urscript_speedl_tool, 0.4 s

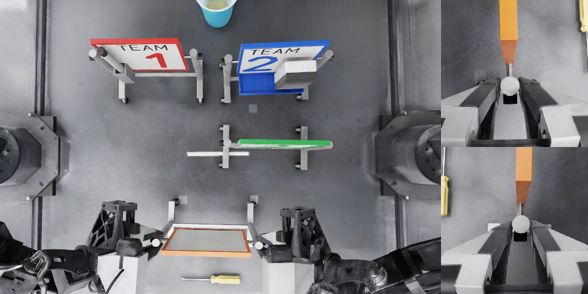R 71 544 -152, -58 81 -1, -2 -1 100, 14. L -115 549 -147, 57 82 -2, -4 0 -100, 14. Camera 722, 0 100 4, 100 0 0

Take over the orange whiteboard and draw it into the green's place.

speedl(in_tool([0.003, 0.000, -0.001, 0.01, 0.00, 0.00]), a=5) # right
rq_move(100) # right
speedl(in_tool([-0.002, 0.004, -0.002, 0.00, 0.00, 0.00]), a=5) # left
rq_move(255) # left
